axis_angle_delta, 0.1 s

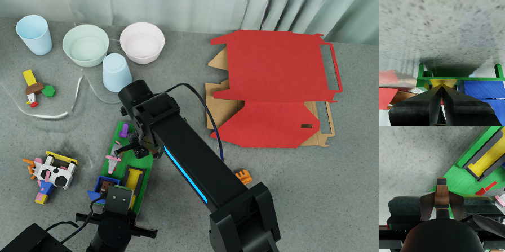R 466 23 56, 15 5 -99, -43 90 -2, 22. L 335 76 35, 76 -20 -62, 24 97 -1, 0. Camera 168 6 853, 40 -9 -91, -2 -100 8

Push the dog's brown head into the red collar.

right position: 0.4 0.5 0.0; rotation: 0.56 0.54 0.62 1.3; gripper: 1.0
left position: -0.4 0.2 -0.5; rotation: 0.47 0.88 -0.06 2.1
